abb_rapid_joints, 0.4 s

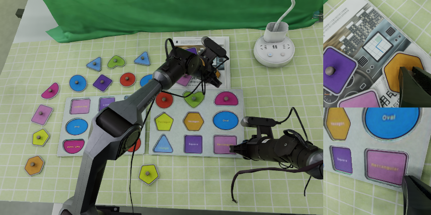R joints 24 87 -27 55 19 -29, 227 -137 24, 25 40 -88, 9 -92 -39, 1. L joints -34 136 -118 -5 47 17, 474 -48 61, 34 -36 -87, -74 -68 -1, 12. Camera 1 -5 837, 41 13 -90, 6 -99 -12
T_ROB_R: MoveAbsJ [23.8,86.5,-27.3,54.6,18.9,-29.1], vmax, fine, tool0;
T_ROB_R: g_MoveTo 0.9;
T_ROB_L: MoveAbsJ [-34.4,136.2,-117.8,-5.3,47.5,17.0], vmax, fine, tool0;
T_ROB_L: g_MoveTo 11.9;

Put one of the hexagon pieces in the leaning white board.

T_ROB_R: MoveAbsJ [23.7,86.8,-27.2,53.5,18.9,-28.4], vmax, fine, tool0;
T_ROB_R: g_MoveTo 1.8;
T_ROB_L: MoveAbsJ [-38.8,124.6,-103.7,8.3,42.9,1.2], vmax, fine, tool0;
T_ROB_L: g_MoveTo 7.6;
